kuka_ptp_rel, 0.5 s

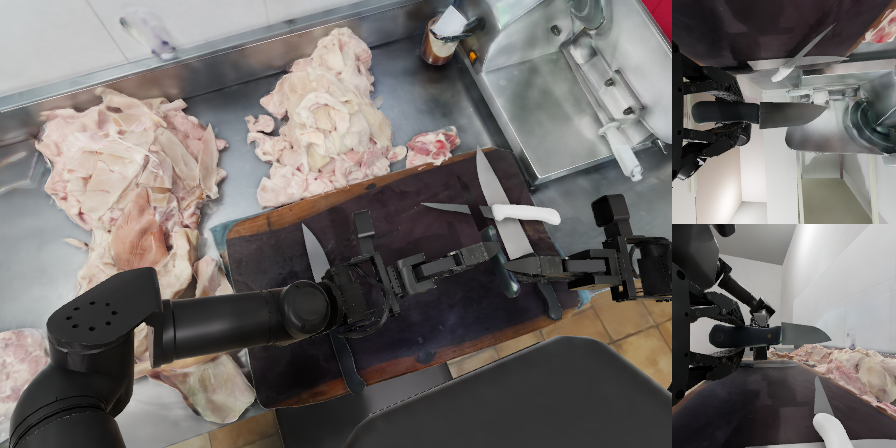R joints 37 -46 -24 -101 -81 68 63, 220 -246 156, 32 95 1, 5 -1 -100, 33. L joints -66 23 -118 -103 142 -7 -27, 255 -241 157, 0 -100 1, -5 1 100, 33. Camera 169 56 807, 31 -10 -95, -31 -95 0

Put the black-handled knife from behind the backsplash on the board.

R: PTP_REL {A1 0.01, A2 -0.18, A3 0.17, A4 -0.19, A5 -0.11, A6 -0.27, A7 0.10}
R: GRIP(58.4)
L: PTP_REL {A1 0.00, A2 0.01, A3 0.14, A4 0.13, A5 0.03, A6 0.20, A7 0.05}
L: GRIP(0.0)
